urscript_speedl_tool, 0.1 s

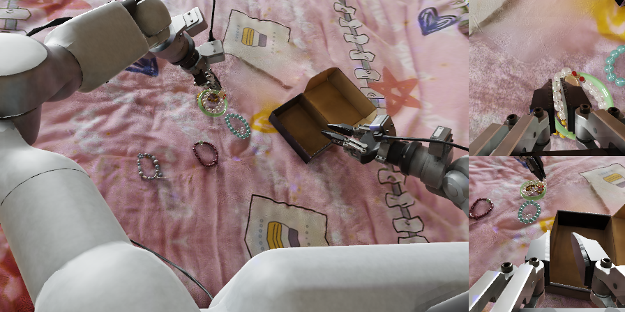R 345 717 460, -67 49 56, 64 0 77, 24. L 109 808 615, 56 81 16, 29 0 -96, 7. Camera 873, 16 87 46, 98 -18 0

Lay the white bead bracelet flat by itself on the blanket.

speedl(in_tool([0.000, 0.000, 0.000, 0.00, 0.00, 0.00]), a=5) # right
rq_move(193) # right
speedl(in_tool([0.034, -0.012, -0.060, 0.00, 0.00, 0.00]), a=5) # left
rq_move(255) # left
